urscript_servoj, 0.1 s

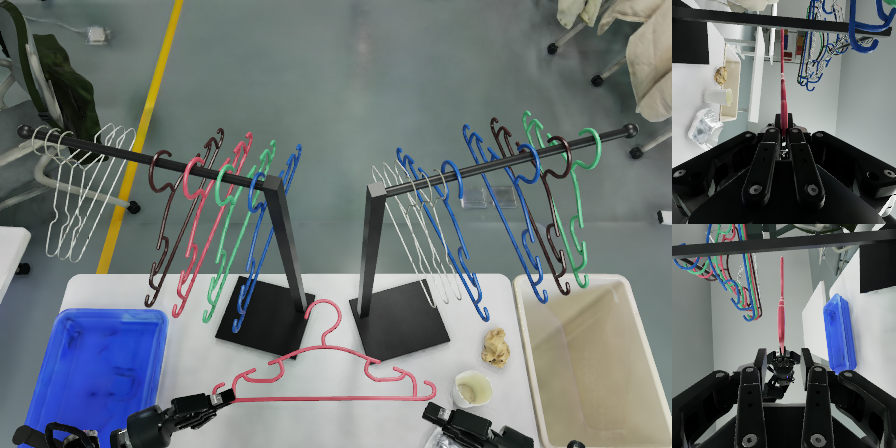R joints -10 -52 63 97 124 -40 -36, 275 -176 333, 44 90 -5, -9 -1 -100, 35. L joints -6 50 -49 -89 -125 44 42, 296 179 331, 40 -92 -1, 8 2 100, 6. Camera 159 -25 1223, 48 2 -88, 2 -100 -1
servoj([-0.1712, -0.9106, 1.0936, 1.6932, 2.1586, -0.6961, -0.6298]) # right
rq_move(153) # right
servoj([-0.0991, 0.8796, -0.8484, -1.5494, -2.1895, 0.7637, 0.7395]) # left
rq_move(238) # left

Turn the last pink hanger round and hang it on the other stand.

servoj([-0.0844, -0.8705, 1.0711, 1.6459, 2.1640, -0.7407, -0.5988]) # right
rq_move(184) # right
rq_move(255) # left
